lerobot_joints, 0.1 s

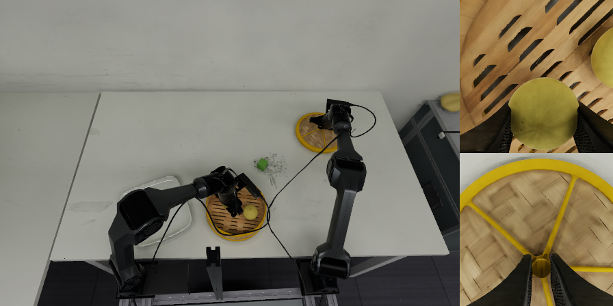R joints -14 140 -124 0 52 -1, 579 -421 56, 43 -9 -90, -19 -98 1, 14. L joints -56 108 -74 2 54 -2, 228 -8 65, 8 -8 -99, -80 -60 -2, 44. Camera -146 12 987, 54 -2 -84, -2 -100 1
{"right_j1.pos": -13.7, "right_j2.pos": 140.1, "right_j3.pos": -124.3, "right_j4.pos": 0.3, "right_j5.pos": 51.6, "right_j6.pos": -0.8, "right_grip.pos": 14, "left_j1.pos": -55.6, "left_j2.pos": 107.8, "left_j3.pos": -74.0, "left_j4.pos": 1.9, "left_j5.pos": 53.5, "left_j6.pos": -1.8, "left_grip.pos": 44}

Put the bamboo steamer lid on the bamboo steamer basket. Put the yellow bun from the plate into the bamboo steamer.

{"right_j1.pos": -13.7, "right_j2.pos": 140.1, "right_j3.pos": -124.3, "right_j4.pos": 0.3, "right_j5.pos": 51.6, "right_j6.pos": -0.8, "right_grip.pos": 0, "left_j1.pos": -55.8, "left_j2.pos": 109.1, "left_j3.pos": -71.9, "left_j4.pos": 1.5, "left_j5.pos": 50.4, "left_j6.pos": -1.2, "left_grip.pos": 40}
